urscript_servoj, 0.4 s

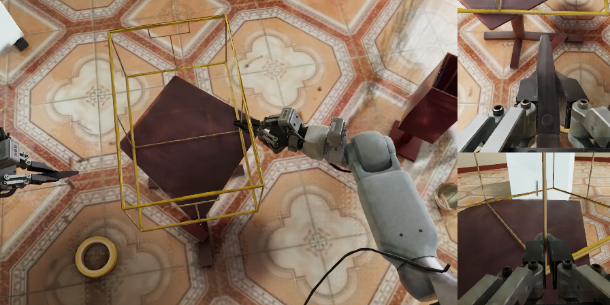R joints -28 70 -9 54 28 10 -60, 574 46 319, 21 96 -18, 98 -21 1, 5. L joints 78 15 -7 -90 -59 -15 54, 373 397 377, 22 -63 -75, -94 -35 2, 16. Camera 127 4 1186, 39 6 -92, 14 -99 0
servoj([-0.4918, 1.2202, -0.1509, 0.9488, 0.4844, 0.1789, -1.0537]) # right
rq_move(242) # right
servoj([1.3529, 0.2661, -0.1294, -1.5703, -1.0338, -0.2594, 0.9438]) # left
rq_move(215) # left

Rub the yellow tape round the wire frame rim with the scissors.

servoj([-0.4951, 1.2173, -0.1560, 0.9466, 0.4777, 0.1722, -1.0495]) # right
rq_move(255) # right
servoj([1.4654, 0.0819, -0.2877, -1.5139, -0.9210, -0.1802, 0.8924]) # left
rq_move(255) # left
